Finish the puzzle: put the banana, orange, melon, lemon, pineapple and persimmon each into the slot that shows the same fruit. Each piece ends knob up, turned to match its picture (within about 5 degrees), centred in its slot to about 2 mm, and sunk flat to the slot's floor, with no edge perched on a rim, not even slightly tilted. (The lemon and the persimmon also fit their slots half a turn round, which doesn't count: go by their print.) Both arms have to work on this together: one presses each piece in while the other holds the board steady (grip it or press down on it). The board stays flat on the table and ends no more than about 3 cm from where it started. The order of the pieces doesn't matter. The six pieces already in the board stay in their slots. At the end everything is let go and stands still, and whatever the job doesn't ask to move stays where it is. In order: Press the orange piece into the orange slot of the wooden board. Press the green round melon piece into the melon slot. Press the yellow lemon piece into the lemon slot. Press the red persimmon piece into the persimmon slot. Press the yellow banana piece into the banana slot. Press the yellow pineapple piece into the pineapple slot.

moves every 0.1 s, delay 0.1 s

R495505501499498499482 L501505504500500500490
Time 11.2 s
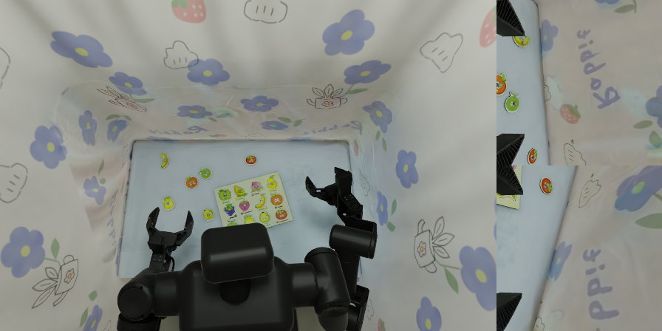C573 R570780334474559576595502532108e574767211 L437778302511527596599501488108e425728164

R491510502499496499482 L501510508499500500490
R484518504498492498467 L502518515499501501482e472521514
R480525505496490497474 L502522520498501501486e465526520
R478526505496489497466 L505525521497503501482
R477525506497489497476e522493509 L504523522497503501487
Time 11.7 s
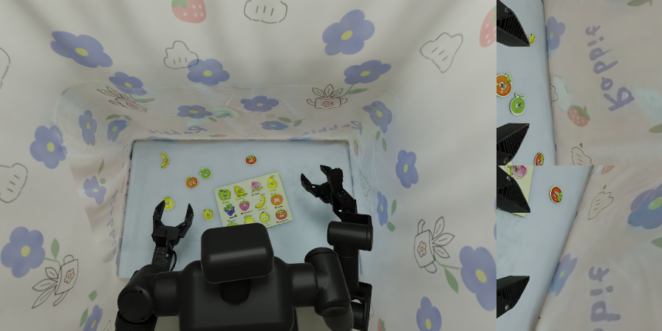C573 R562788336466563570590500544070e579765213 L438788309512531594599502487087e417736170

R477526505497489497467e521493512 L503524522495503502483
R478526505496489497476 L504523522494503502488e483525525
R478525505496490497467 L504522522494504502482e482524527
R477524506497489497476 L503522523493505503487
R477524506497489497467 L503522523492505503482
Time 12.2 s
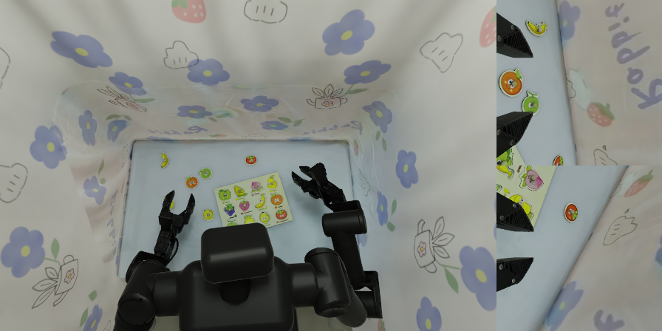C573 R550801339457569558580499561024e587763221 L439802319516544589598504481062e411749183

R478525506497489497476 L503521523491505503487
R477524507497489497487 L503522523490505504492
R479523506497490497500 L503519522491505504500
R486514504498494498500 L503510516495504502500
R489511503498495498500 L502508513495503502500
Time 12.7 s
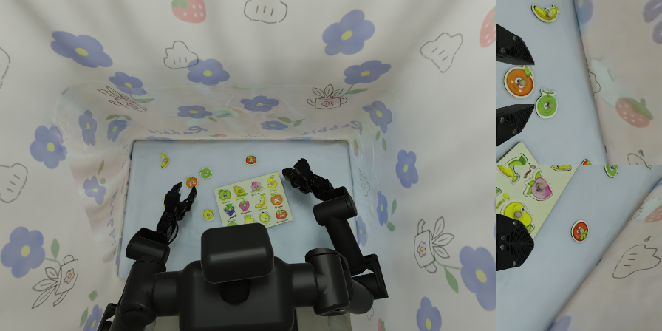C573 R540812342451574547568499573000e591762231 L441813328520558579596506472051e407760198

R490512503499495498500 L502512511493503502500
R490511504499495499500 L502509512494503502500
R492509503499496499500 L501507510496503502500
R494507503499497499500 L501505508497503501500
R495506502499497499500 L501505506497502501500
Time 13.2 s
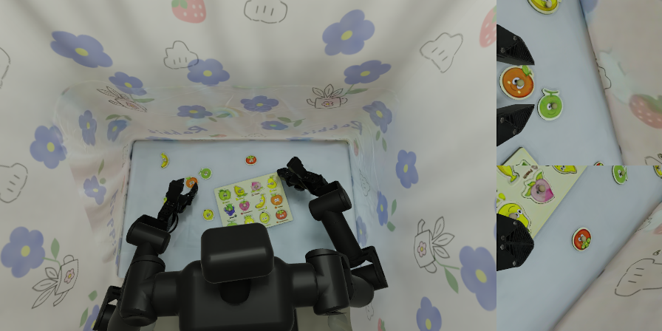C573 R536817343450576542563499578000e592762236 L441818332521567571594506467051e405764209

R496505502 L501504505497501501500
R496504502500498499500 L501504505497501501500
R496504501499498499500 L501503505498502501500
R496504501499498500500 L501503505498502501500
R498504501 L500503503
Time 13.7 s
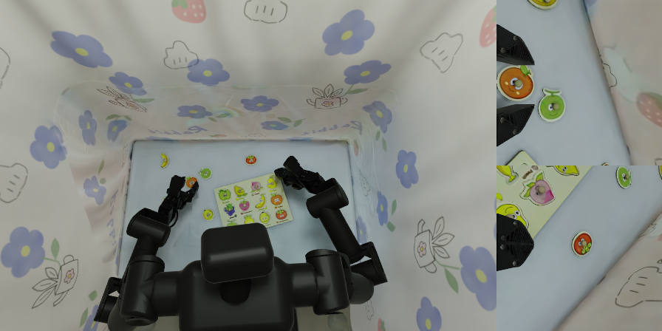C573 R534819344449577539560499580000e592762239 L442821334521571567593506464051e404765214

R499502501 L501501502
hold
hold
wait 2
R499509501501499500500 L499506502497501499490
R499517502 L498512503494501498490
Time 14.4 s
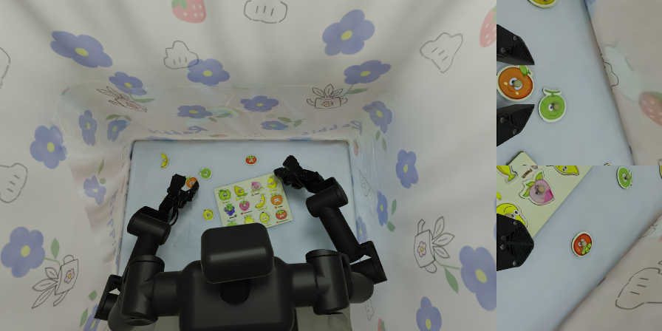C573 R533821345448576539559499581000e591763239 L442822334523572565593504463048e404766216

R500521500 L497513504496500499490
R500520500501500499500 L499512503497500499495
R500514500500500499500 L500514501497500499486
R500510498 L499514502497499499488
R500505501 L501510501498499500487
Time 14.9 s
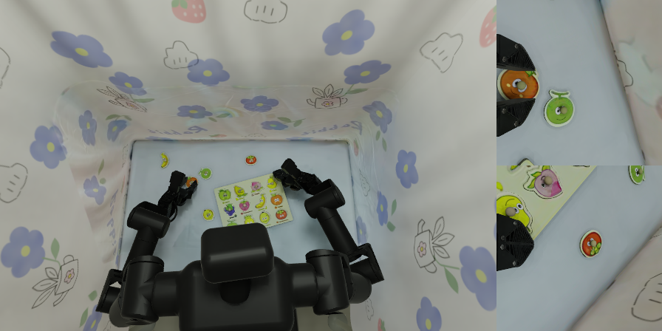C573 R533829345449577539559498581000e590764239 L441829336524576561593500463030e404767220

R500504501499500500500 L501505500499499500493
R500503500 L500502500500500500478
R500503500 L499501500500500500481
R500503499499501500500 L499501500500500500488
R501504499
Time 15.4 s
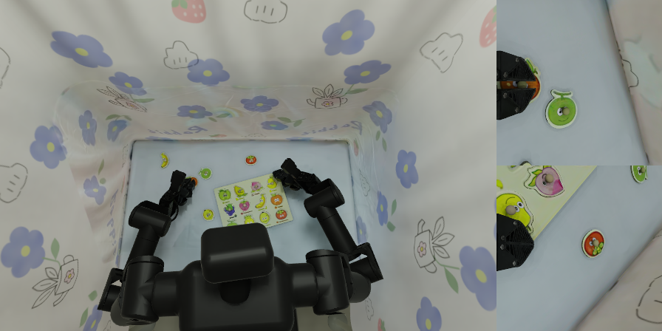C573 R533830345449577538559499581000e590764240 L441830336524576560593500464010e405767221

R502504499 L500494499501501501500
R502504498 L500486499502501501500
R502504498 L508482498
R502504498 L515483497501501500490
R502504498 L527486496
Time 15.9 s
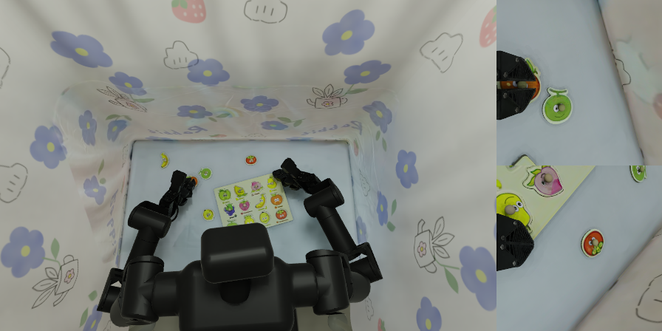C573 R533830345449577538559499581000e589764240 L444824335523575561593502462010e406768221

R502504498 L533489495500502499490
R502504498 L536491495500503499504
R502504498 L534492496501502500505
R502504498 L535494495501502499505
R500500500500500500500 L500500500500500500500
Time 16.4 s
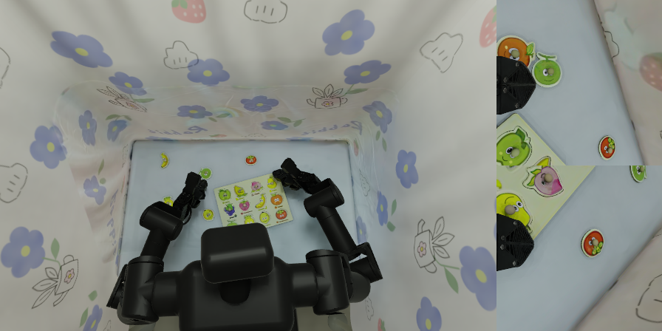C573 R533830345449577538559499581000e589764240 L460821331526575561591501459001e411770222

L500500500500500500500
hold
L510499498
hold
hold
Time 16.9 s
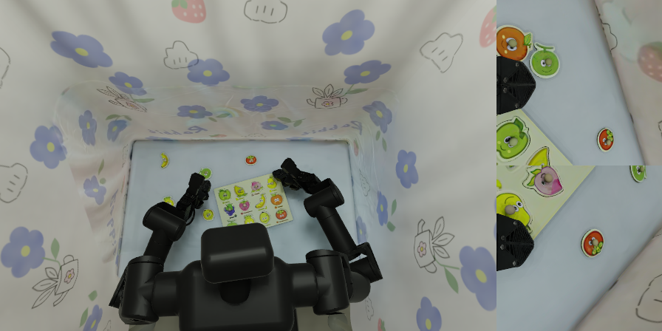C573 R533830345449577538559499581000e589764240 L460821331526575560591501459001e412771222

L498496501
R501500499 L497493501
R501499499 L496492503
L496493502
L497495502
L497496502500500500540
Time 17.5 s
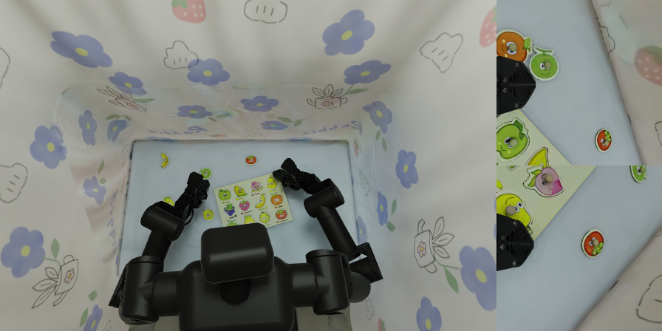C573 R533830345449577538559499581000e589764240 L459819332526576560591501459006e412770222

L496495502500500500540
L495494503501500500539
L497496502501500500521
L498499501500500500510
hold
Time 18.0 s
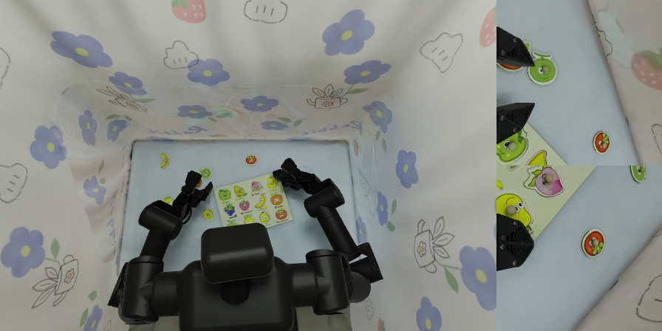C573 R533830345449577538559499581000e590764240 L458817332526575560591502459049e411770223

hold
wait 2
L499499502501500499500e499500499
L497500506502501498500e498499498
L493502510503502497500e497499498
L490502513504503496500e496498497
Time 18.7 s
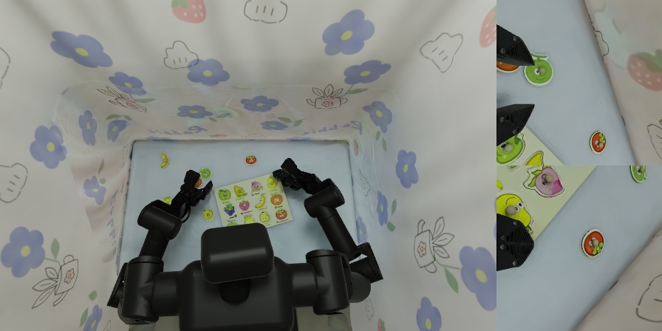C573 R533830345449577538559499581000e590764240 L457817335529573562591500458050e410770222

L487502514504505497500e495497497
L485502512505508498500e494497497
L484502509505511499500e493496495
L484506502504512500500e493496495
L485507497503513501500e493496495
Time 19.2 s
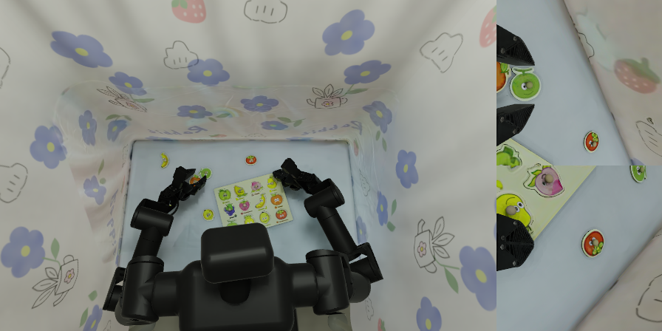C573 R533830345449577538559499581000e590764240 L451817341543566562582500443050e407768221

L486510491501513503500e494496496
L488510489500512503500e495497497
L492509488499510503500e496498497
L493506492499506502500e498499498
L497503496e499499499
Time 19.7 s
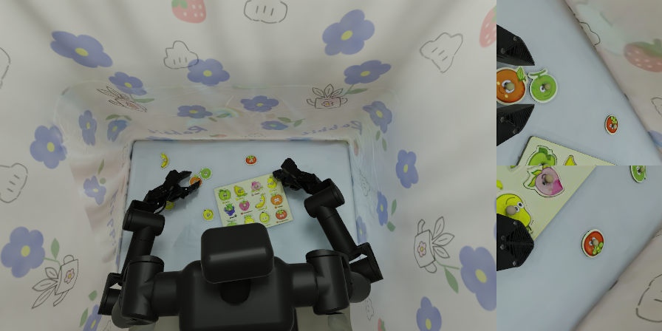C573 R533830345449577538559499581000e590764240 L446821336552567553569504428050e405767219

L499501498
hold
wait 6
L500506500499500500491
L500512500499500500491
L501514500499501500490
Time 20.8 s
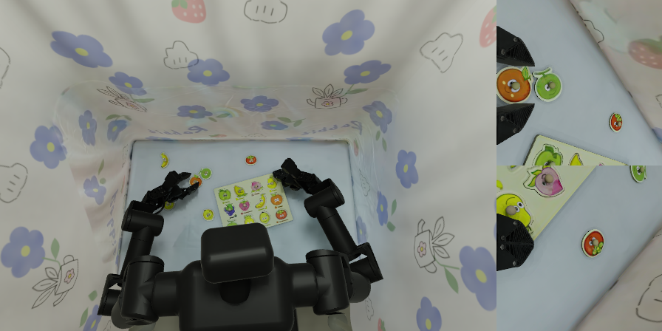C573 R533830345449577538559499581000e590764240 L445823336552568552569503427044e405767220

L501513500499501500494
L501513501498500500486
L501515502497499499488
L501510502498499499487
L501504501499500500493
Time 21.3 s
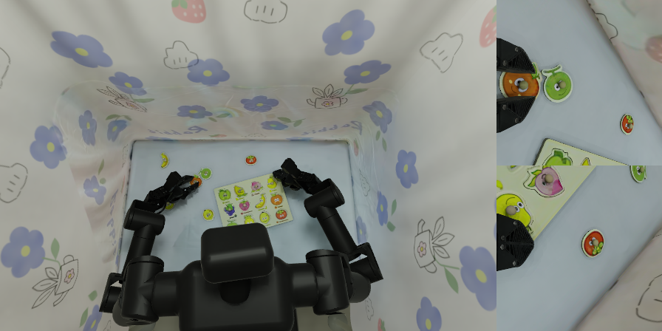C573 R533830345449577538559499581000e590764240 L445830336552570550569500428026e406768221

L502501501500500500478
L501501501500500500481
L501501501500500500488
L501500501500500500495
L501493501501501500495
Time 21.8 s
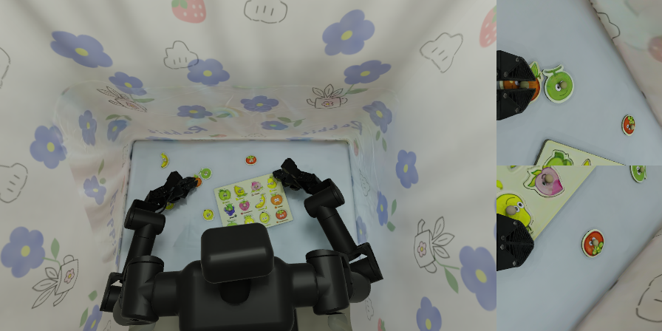C573 R533830345449577538559499581000e590764240 L445830336552569550569500428011e406768221

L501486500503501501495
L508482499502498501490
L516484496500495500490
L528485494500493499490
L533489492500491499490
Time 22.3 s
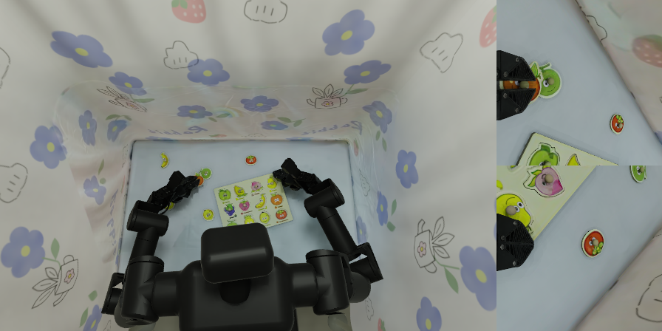C573 R533830345449577538559499581000e590764240 L451823335548569554574503432011e410769218

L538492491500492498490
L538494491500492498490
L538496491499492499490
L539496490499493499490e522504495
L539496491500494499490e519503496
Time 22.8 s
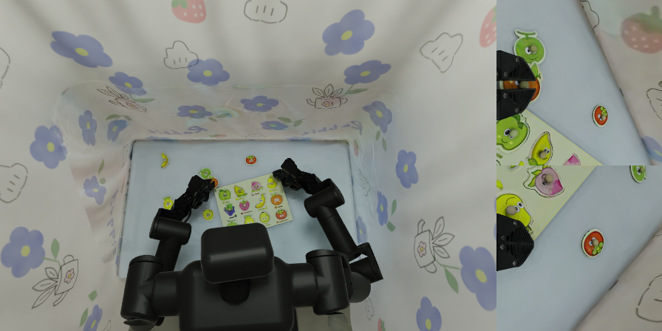C573 R533830345449577538559499581000e590764240 L468820331538569561584502445011e425772214

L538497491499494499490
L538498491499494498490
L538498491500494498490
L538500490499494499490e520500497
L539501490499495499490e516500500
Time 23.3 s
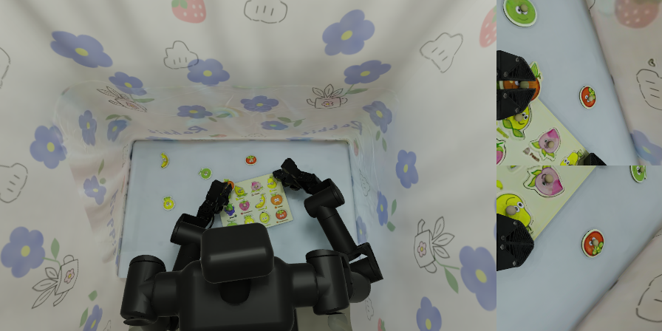C573 R533830345449577538559499581000e590764240 L487819327530569566590501457011e438773211

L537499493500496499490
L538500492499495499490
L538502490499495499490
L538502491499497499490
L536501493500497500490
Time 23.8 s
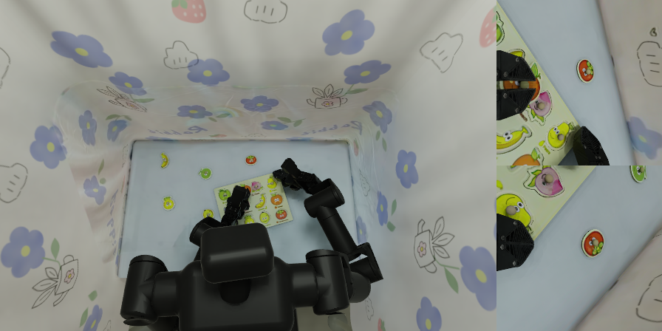C573 R533830345449577538559499581000e590764240 L503820322525570567594500465011e445773212

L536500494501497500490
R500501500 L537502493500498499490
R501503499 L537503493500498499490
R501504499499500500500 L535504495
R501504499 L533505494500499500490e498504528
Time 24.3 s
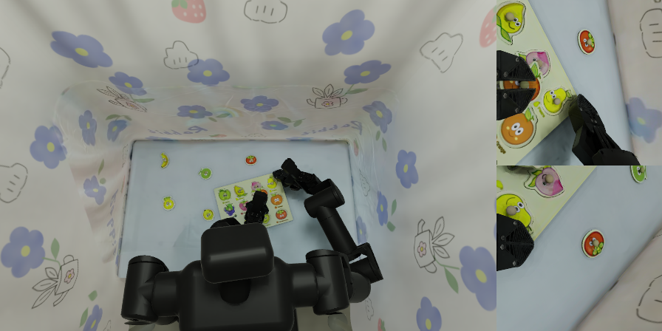C573 R533830345448577538559499581000e590764240 L521821318522569569596499471011e446774220

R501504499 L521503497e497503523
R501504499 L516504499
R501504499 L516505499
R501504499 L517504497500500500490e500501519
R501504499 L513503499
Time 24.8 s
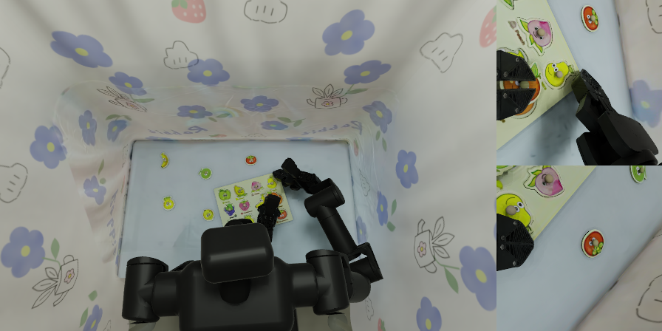C573 R533830345448577538559500581000e590764240 L531824316521570569596499472011e446775229

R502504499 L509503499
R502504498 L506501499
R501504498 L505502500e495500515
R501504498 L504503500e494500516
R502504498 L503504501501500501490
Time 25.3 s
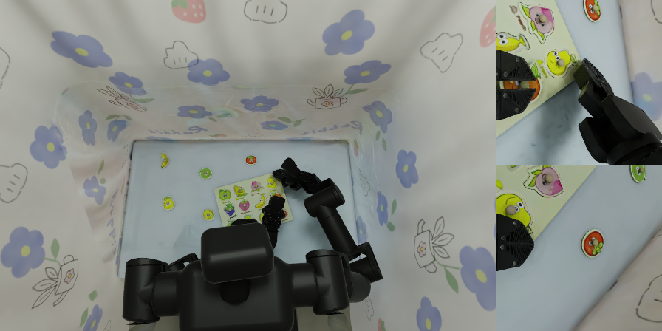C573 R533830345448577538559500581000e590764240 L534825316521570569596499472011e446776234

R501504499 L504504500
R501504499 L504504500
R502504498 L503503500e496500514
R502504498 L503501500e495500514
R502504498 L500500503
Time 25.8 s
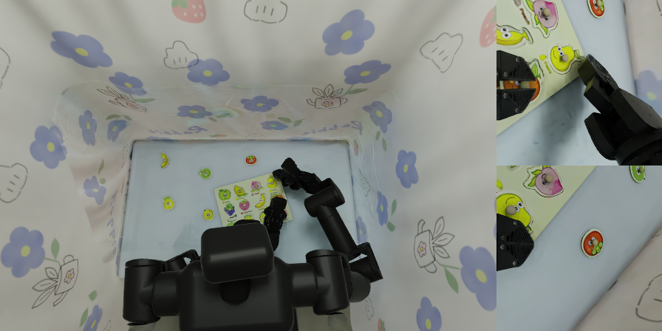C573 R533830345448577538559500581000e589764240 L535827315520569569596499473011e445775238

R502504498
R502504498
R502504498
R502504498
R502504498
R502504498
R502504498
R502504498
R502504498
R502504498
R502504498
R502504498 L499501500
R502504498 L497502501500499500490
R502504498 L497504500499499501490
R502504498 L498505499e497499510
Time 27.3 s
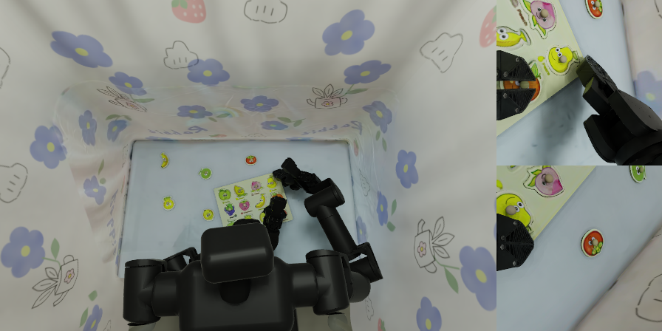C573 R533830345448576538559500581000e589764240 L535828316520570569596500473011e444775239

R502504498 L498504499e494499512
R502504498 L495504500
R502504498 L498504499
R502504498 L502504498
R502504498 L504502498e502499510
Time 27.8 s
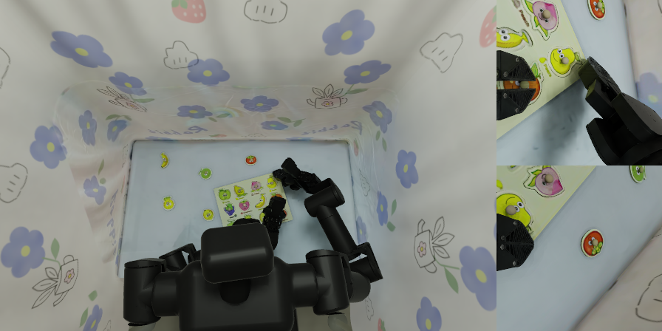C573 R533830345448576538559500581000e589764240 L534829316519570569596500474011e443775243

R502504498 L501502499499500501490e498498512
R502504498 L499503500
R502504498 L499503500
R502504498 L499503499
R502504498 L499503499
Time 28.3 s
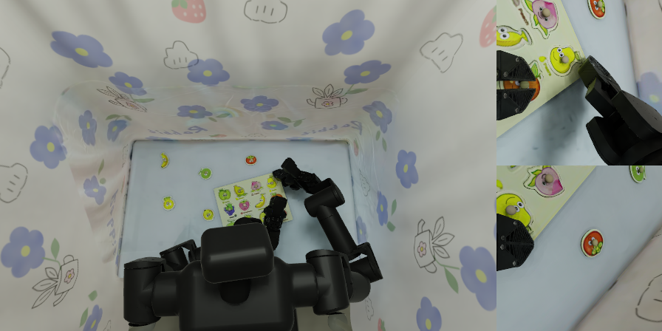C573 R533830345448576538559500581000e589764240 L535829316519570569596500474011e443775245

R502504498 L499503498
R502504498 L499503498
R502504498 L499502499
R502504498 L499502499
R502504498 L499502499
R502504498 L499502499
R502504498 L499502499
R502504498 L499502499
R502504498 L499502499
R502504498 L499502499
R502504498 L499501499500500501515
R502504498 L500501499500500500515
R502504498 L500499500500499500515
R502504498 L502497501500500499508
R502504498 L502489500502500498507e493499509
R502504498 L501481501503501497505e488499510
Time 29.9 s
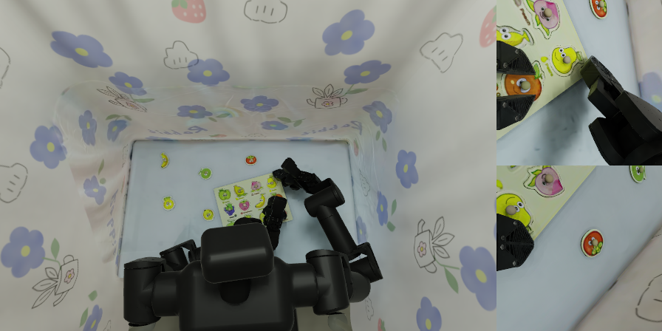C573 R533830345448576538559500581000e589764240 L534828315519570569596500474029e441775246

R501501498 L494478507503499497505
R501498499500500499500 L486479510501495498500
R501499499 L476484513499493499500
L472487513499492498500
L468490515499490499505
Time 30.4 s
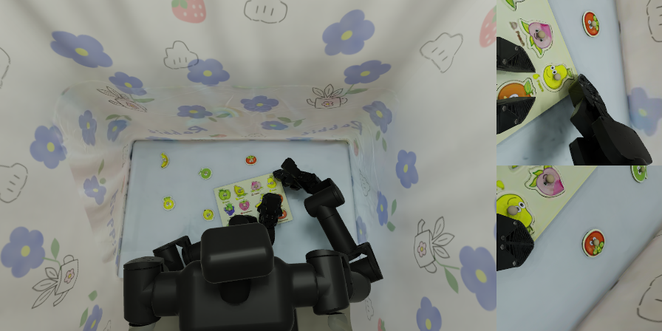C573 R533830345449577538559500581000e590764240 L525822319515570570598498481032e436775247

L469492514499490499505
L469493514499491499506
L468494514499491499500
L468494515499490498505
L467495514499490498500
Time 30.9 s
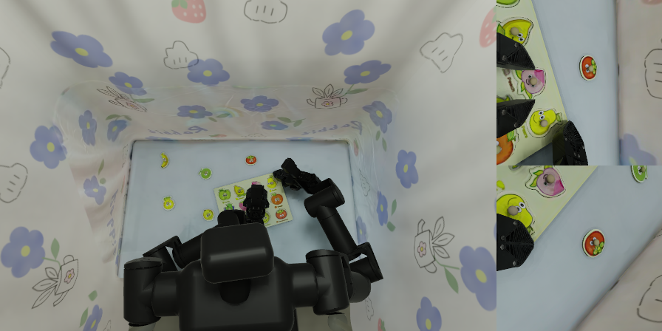C573 R533830345449577538559499581000e590764240 L509820326505573569600497497039e430774246

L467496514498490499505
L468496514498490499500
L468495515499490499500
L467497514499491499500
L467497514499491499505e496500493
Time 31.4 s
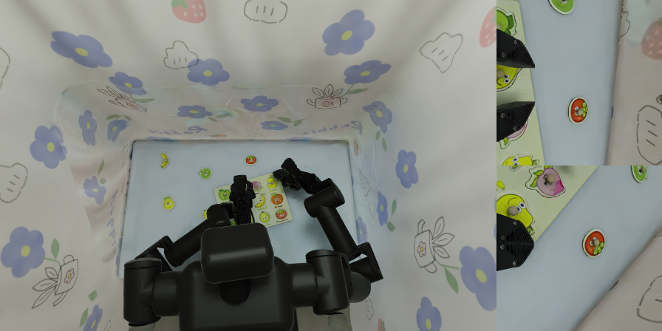C573 R533830345449577538559499581000e590764240 L493820332495576565599496513044e425774245

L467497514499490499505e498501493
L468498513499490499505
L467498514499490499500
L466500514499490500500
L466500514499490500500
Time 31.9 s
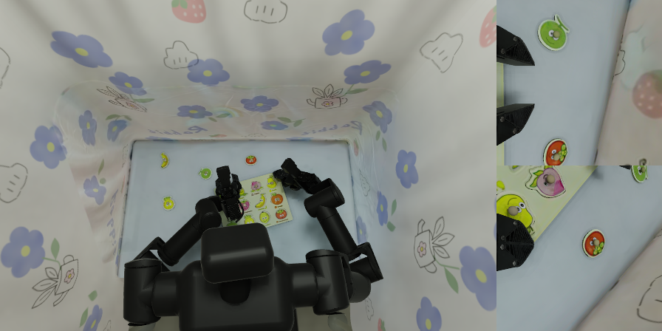C573 R533830345449577538559499581000e590764240 L475821339484578560595496530049e422773244

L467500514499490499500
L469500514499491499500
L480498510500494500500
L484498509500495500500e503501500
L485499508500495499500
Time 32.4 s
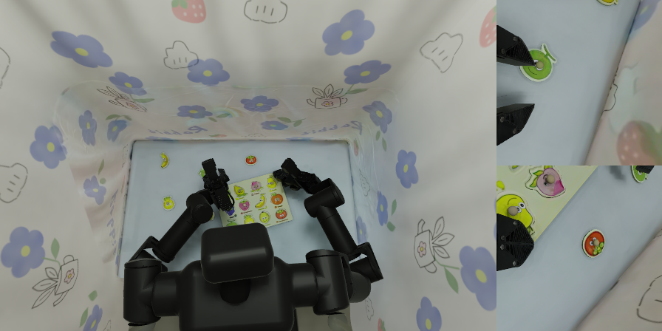C573 R533830345449577538559499581000e590764240 L463823344478580556591497541049e420773245

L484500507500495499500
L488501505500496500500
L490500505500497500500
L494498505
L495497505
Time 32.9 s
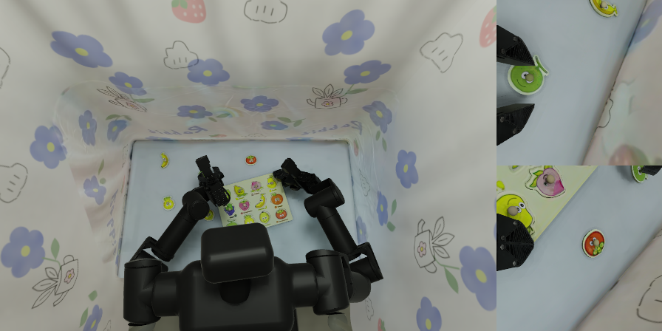C573 R533830345449577538559499581000e590764240 L458824345476581554589497545049e421773245

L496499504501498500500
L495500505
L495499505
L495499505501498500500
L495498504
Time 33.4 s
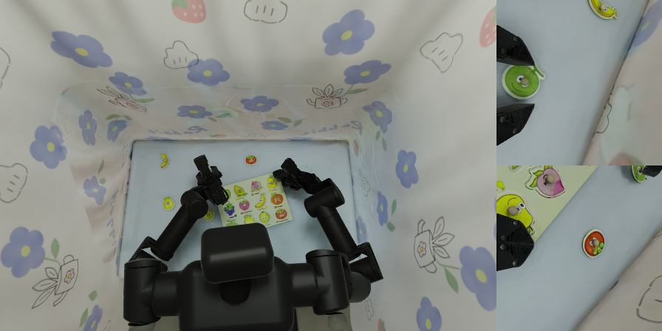C573 R533830345449577538559499581000e590764240 L456826346474581553588498547049e420773245

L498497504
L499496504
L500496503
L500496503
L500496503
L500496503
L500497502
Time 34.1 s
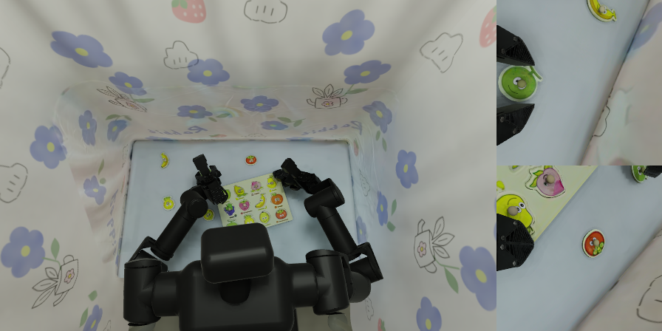C573 R533830345449577538559499581000e590764240 L456825347474580554588497547049e420773245

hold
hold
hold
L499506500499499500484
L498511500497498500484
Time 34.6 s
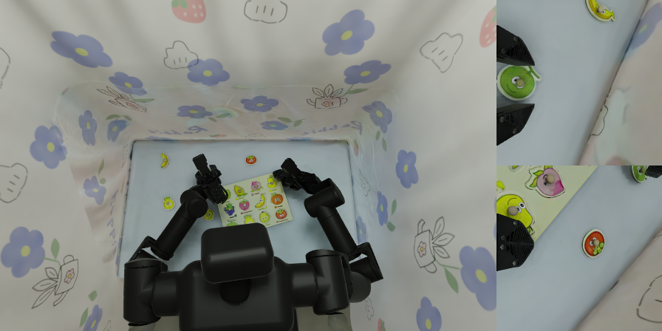C573 R533830345449577538559499581000e590764240 L456827347473581553588497548042e421773246

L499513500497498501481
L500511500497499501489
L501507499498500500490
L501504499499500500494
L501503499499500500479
